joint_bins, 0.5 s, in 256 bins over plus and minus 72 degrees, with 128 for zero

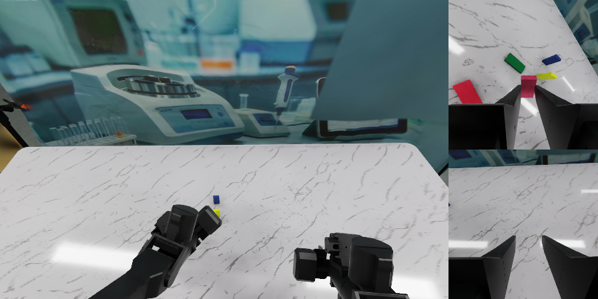R joints -5 63 37 -15 1 0, 326 -252 131, 75 -8 -66, -9 -100 1, 35. L joints -22 100 53 0 -6 -59, 414 73 58, 67 -16 -72, 42 -73 55, 16. Camera 110 -18 704, 69 2 -72, 0 -100 -2

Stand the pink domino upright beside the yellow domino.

128 128 128 128 128 128 105 112 142 111 183 106 190 29
